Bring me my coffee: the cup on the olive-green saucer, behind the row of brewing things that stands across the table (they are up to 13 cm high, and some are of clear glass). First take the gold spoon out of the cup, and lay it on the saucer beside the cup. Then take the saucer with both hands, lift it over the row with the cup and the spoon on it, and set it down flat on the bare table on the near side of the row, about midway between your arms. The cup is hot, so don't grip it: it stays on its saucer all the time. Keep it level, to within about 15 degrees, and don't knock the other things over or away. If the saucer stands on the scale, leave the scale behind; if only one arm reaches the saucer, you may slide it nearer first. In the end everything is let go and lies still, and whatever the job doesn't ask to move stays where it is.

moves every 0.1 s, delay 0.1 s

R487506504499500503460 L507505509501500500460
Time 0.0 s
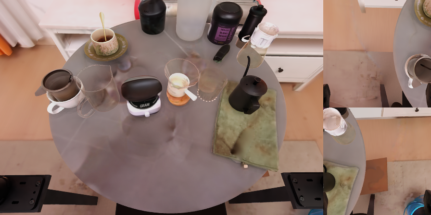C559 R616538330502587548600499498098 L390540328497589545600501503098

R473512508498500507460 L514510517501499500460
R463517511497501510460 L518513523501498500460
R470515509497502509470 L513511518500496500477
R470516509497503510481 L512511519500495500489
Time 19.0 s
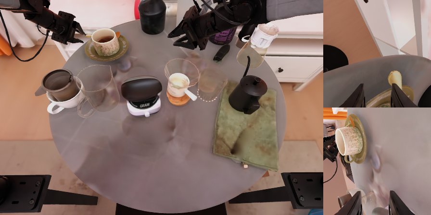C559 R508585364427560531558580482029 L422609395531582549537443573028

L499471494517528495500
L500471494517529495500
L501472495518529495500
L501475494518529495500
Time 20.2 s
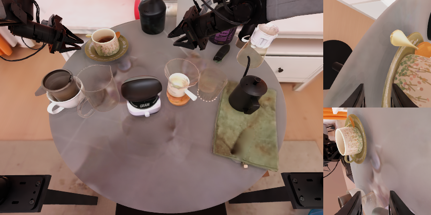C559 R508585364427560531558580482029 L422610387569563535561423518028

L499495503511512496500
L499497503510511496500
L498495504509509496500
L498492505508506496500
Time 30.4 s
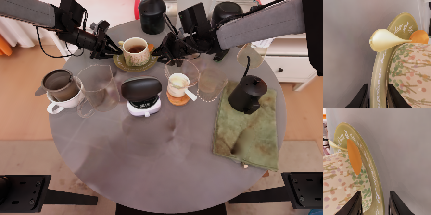C559 R493610372425559531557581484029 L461613378582556510557419486020

R497504496498502499500 L499498502
R498504496498502498500 L499498502
R498503496 L499498502
R498502497 L499498501
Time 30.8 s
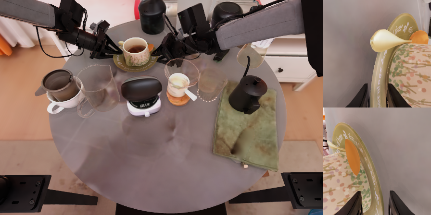C559 R493611371426560531557580482029 L461613378582556511557419486020

L500498501
hold
hold
hold
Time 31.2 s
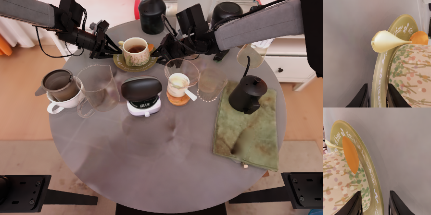C559 R493611371427560532558580482029 L461613378582556511557419486020

R500500500500499500493 L500499500501500500493
R500500500500499500493 L500499501501500500493
R500500500500499501486 L500499500500500500490
R501500500500499500487 L500499499500500500491
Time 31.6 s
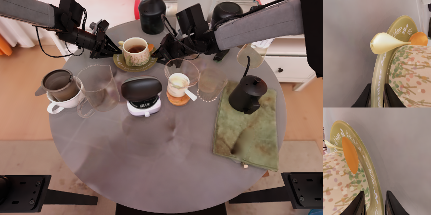C559 R493611371427560532558580482020 L461613378582556511557419486012

R501500500500500500490 L500499499500500500493
R500496500501499501493 L500501499501500502493
R500496501501499501494 L500502500501500502495
R500496500501499501495 L500502500501500502495
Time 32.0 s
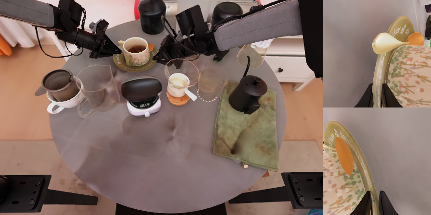C559 R493612371428561531558579481010 L461612378583555511556418487009

R500496500
R499492501 L500497499
R498488501 L501493499
R497479501 L500484500
R497470501 L499475500
R498457501 L500461501
R500444503504501502492 L502449503505501501492
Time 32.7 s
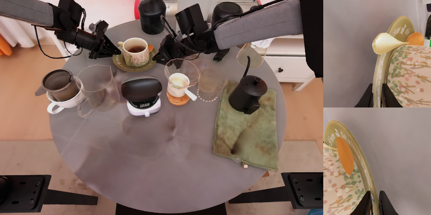C559 R493611369427563527559578479010 L460611376582556508557418493009

R501432504506502502492 L504436505509501500492
R503423506508502502492 L506427508512501500492
R504420506509502502492 L507424508513501500492
R505422505509502502492 L508426507512501500492
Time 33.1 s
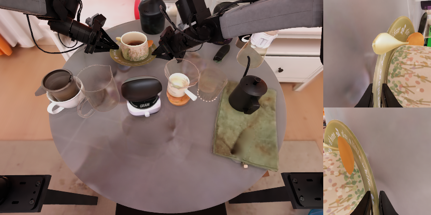C559 R493602368427564525560577477010 L461602374582557506557418496009

R505424503508502503492 L509428505512501500492
R506425502507502503492 L509430504511501500492
R505431502507502503492 L508435503511501500492
R504435501507501503492 L508439503511501500492
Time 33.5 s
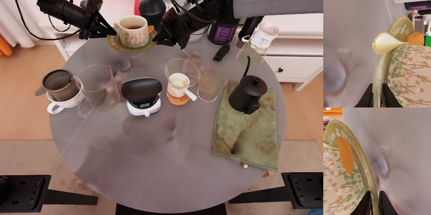C559 R494588367428564526560577478010 L462588374582556507557418494009

R503448502507501503492 L507452503510501501492
R503457502506501503492 L506462503510501501492
R503464502506502503492 L506469503510501500492
R502466501506502502492 L505471502509501500492
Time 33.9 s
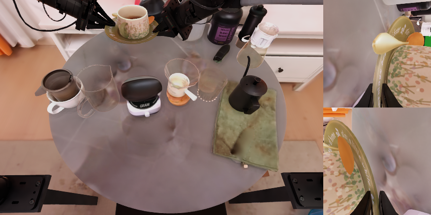C559 R495581368428563527560577479010 L462582375582556507557418493009

R502466501506502502492 L505471502509501500492
R502466501506501503492 L505471502509501500492
R501469501505501503492 L505473502509501500492
R500476501504501503492 L503480502507500501492
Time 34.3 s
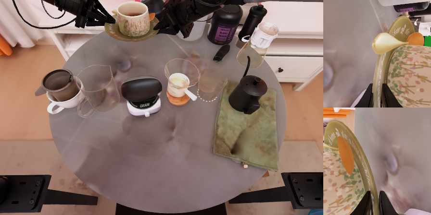C559 R495578368428563529560578481010 L463578375582556509557418491009

R499486501 L502492501504500500492
R499495500 L502502501
L501506500
L501507500
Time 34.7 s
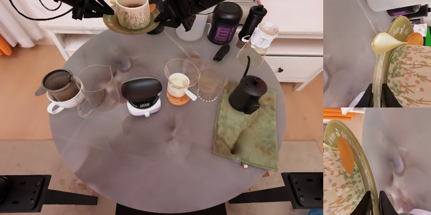C559 R496573368427561532559579484010 L463572375582555512557419486009

L501507500
L501507499
R498500499 L500507499
R498501499 L500507498
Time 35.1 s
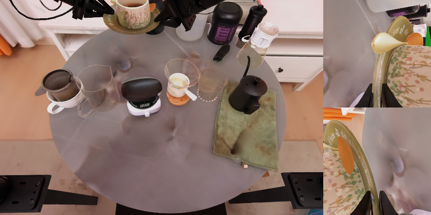C559 R496573368427560532559579484010 L464572376583555513556419485009

R498500499 L500507498
R498500498 L500507498
R498500498 L500506498
R498500499 L500506498
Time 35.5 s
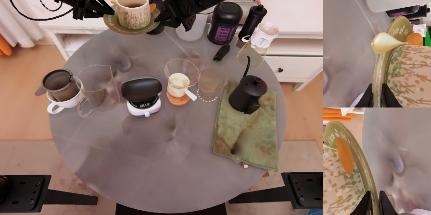C559 R496573368427561532558579482010 L464573376583555513556418485009

R498500499 L500506499
L500505499
L500504499
L500504499
R500500492 L502504491
R503500485 L504504484
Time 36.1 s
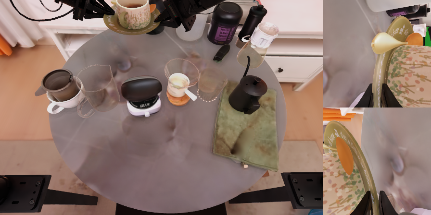C559 R496573368427561532558579481010 L464573375583554512556418486009

R507499471500498500492 L507503470
R512491463 L512495461500499501492
R511485472504498500492 L511488471
R511484472505498500492 L511487471503499502492
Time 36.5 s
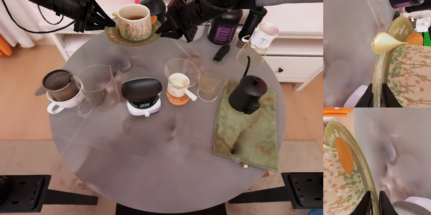C559 R497577359427562528558578479010 L465577366583555511556418490009

R511489469505498500492 L512492467503499502492
R512494463503498499492 L513497462
R513494461504498499492 L513497460501499502492
R513494461504498499492 L514497460
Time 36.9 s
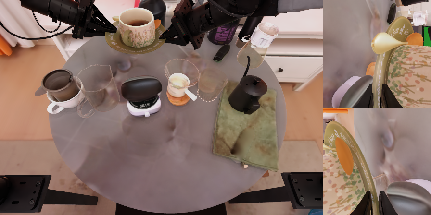C559 R500574349426562528558579480010 L468574356583555513556418489009

R512495463504497500492 L513499461501499502492
R512496463504497500492 L513499461
R512497462504497500492 L513500460501498502492
R511497463503497499492 L512501461
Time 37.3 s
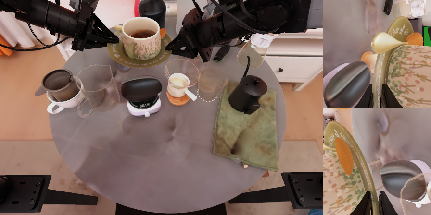C559 R504573337426561527558579482010 L472573343582555515556418489009

R511497462503497499492 L512501461
R511498462503497500492 L512502460501499502492
R510500463503497500492 L512504462500499502492
R510500463503497500492 L511504461500498503492
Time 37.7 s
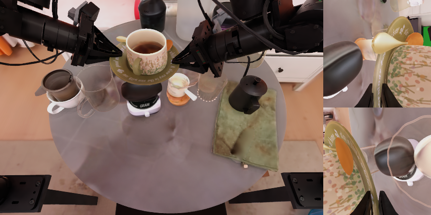C559 R508572322425561526559579483010 L476572328582554517556418490009

R510500462503497500492 L512504460500498503492
R509500464503497500492 L511505462500498503492
R509501464503497500492 L511506463500498503492
R509502463502497499492 L511508462
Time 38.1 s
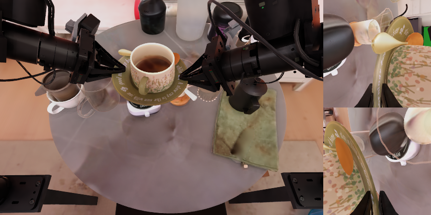C559 R512572311425561526559579485010 L479571316582554519557418490009

R508502465502497499492 L510508463499499503492
R508503464502497500492 L510509463499498503492
R508505463502497500492 L511511461499498503492
R508505465502497499492 L510512464499499503492
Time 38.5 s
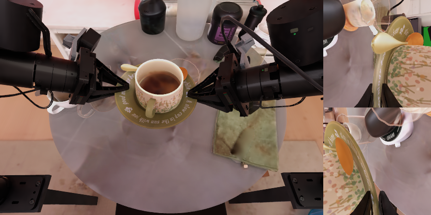C559 R515571299424561525559579487010 L482571303581554521557418490009

R507513468 L509520467498499503492
R506522470502497500492 L509528469499499503492
R504523476 L506529475498499504492
R501529484 L503535484498499504492
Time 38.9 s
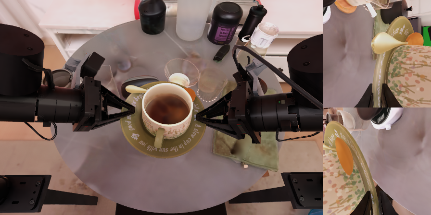C559 R519575288424561524560579488010 L486575291581554522557418491009

R499535491 L502542491499500503492
R499531495 L501538495498500504492
R498536497 L500539497497500504492
R497539499 L499544499498500504492
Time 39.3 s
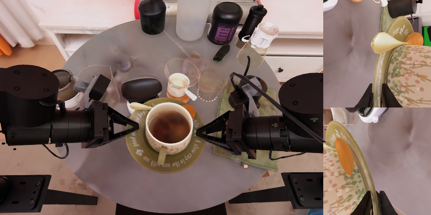C559 R520584284424560524559580488009 L487584288582553523556418491009

R497534500 L499538500498500504492
R498533500 L499539500498500505492
R498535501 L500540501498500504492
R498531501 L499537501498500504492
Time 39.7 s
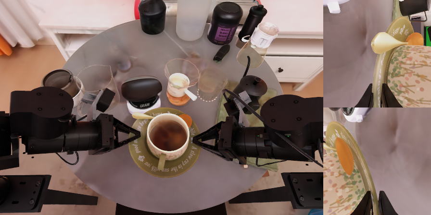C559 R520596284424560524559580488009 L486596287581553523556418491009

R498527501 L499533501498500504492
R498524501 L499530501499501504492
R498524500 L499529501499501504492
R498520500 L500525501499501504492
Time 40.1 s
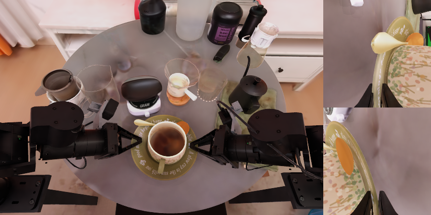C559 R520605284424560523559580488009 L486605287581554523556418492009

R499517501 L500522501499501504492
R499511501 L500516501499501504492
R499510501 L500515501499501504492
R499510501 L500515501499501503492
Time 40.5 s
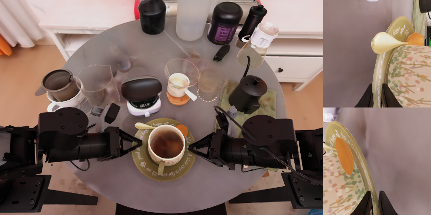C559 R519609284424560523559580488009 L486609287581554523557418492009

R499511501 L500517501499501503491
R499511501 L500517501499501504492
R499511501 L501516501499501504492
R499509501 L501514501499501503491
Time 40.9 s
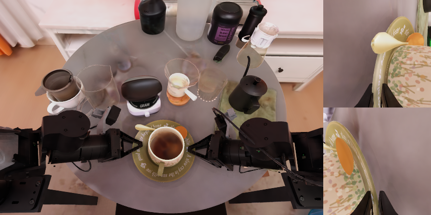C559 R519612284423560523559580488009 L486612287581554523557418492009

R500508501502498498492 L501512501499501504491
R500508501502498498492 L501512501499501504491
R499508501502498498492 L501511502499501504491
R500508501502498497492 L501511501499501504491
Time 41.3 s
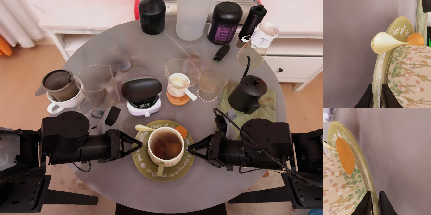C559 R519612284423559523558580488009 L486612287582553523556418492009

R500508501502498497492 L501512501499501505491
R499508501502498498492 L501512501499501505491
R500508501502498498492 L501511501499501504491
R500508501502498497492 L501511501499501504491
R500508501502498497492 L501512501499501505491
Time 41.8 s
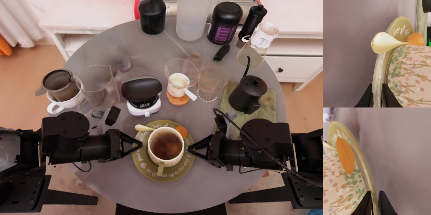C559 R519612284423559523558581488009 L486612287582553523556418492009

R499508501502498497492 L501511501499501505491
R500508501502498497492 L501511501499501505491
R499508501502498497492 L501511502499501504491
R500508501502498497492 L502511502499501504491
R500508501502498497492 L501511501499501505491
R499508501502498497521 L501511501499501505520
R500508501502498497521 L501511501499501504520
R502510501502498496516 L502509501498501503515
R510517501503499493500 L496513499496500504500
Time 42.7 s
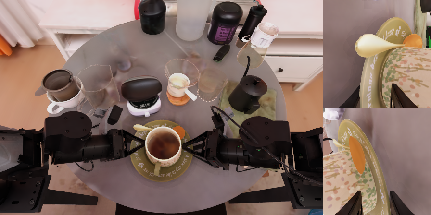C559 R516609284420556522555583487029 L487612288582552524556418488028

R510515501503499494500 L496513499495500504500
R511514501503499494500 L495513499495500504500
R516508500503500495500 L489509497495500504500
R521504498502500496500 L483505495495500504500
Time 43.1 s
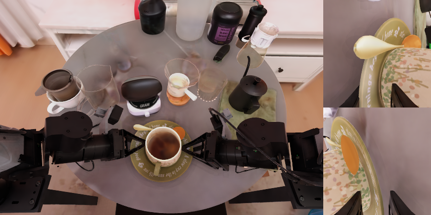C559 R517611283421558521557582489029 L487611288582552524556418488028

R526498496501501497500 L477498493495500503500
R527491496 L474494491495500502500
R522480497 L480482493495500501500
R517471499 L488470496496500498500
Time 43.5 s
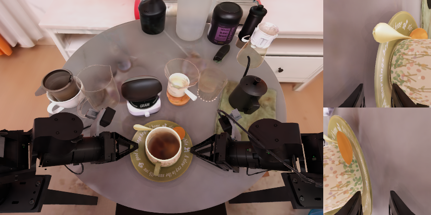C559 R523609282423560521559580490029 L481612285578558523562422489029

R511464500 L497457500497500495500
R504460502502502502500 L503451503497499493500
R497467504502502504500 L509459504498499492500
R494477505502502504500 L511469505498500490500
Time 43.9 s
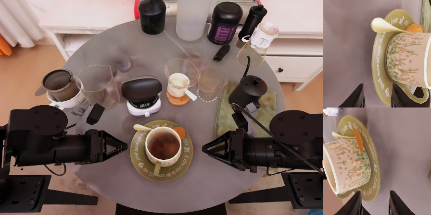C559 R527600280424562521561578489029 L476603284576562522565424489029

R498492503 L507484503497500494500
R500497503 L505489502496500495500
R499495503 L505489502496500495500
R499496503 L505489502496500495500
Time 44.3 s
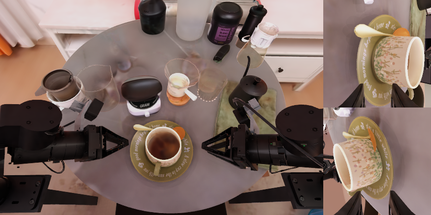C559 R526597281423561521560579490029 L477600284577559524563423489029

R499496502 L506489501496500495500
R499496502 L505491499497500496500
R500497501 L503495498497500498500
L501498499
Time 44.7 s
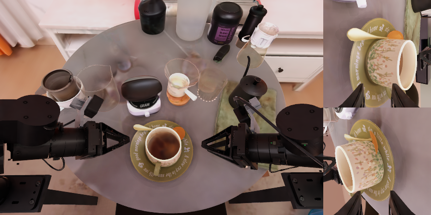C559 R526597282424560523560580490029 L478598285579557523560421490029

hold
hold
hold
hold
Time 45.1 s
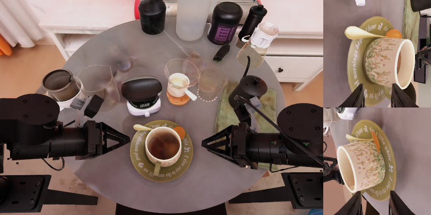C559 R526596282423560523559580490029 L479598285579557522560420492029

hold
hold
hold
hold
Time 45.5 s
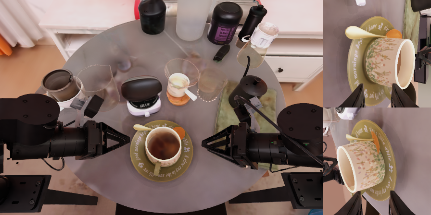C559 R526596282423560523559580490029 L479598285579557522560420492029

hold
hold
hold
hold
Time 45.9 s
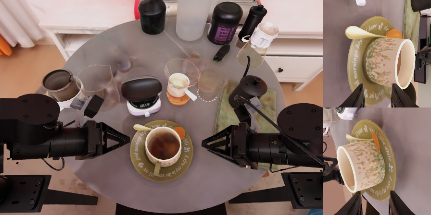C559 R526596282423560523559580490029 L479598285579557522560420492029

hold
hold
